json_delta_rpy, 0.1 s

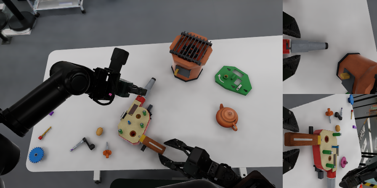R 297 -9 60, 43 75 -50, 87 -50 0, 38. L 538 82 70, 32 -44 -84, -48 -84 26, 40. Camera 155 -3 854, 42 9 -90, 3 -100 -9

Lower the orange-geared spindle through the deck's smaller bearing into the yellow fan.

{"left": {"position": {"x": -5.3, "y": 2.6, "z": 11.2}, "rotation": {"roll": 0.2, "pitch": -0.3, "yaw": 0.8}}}
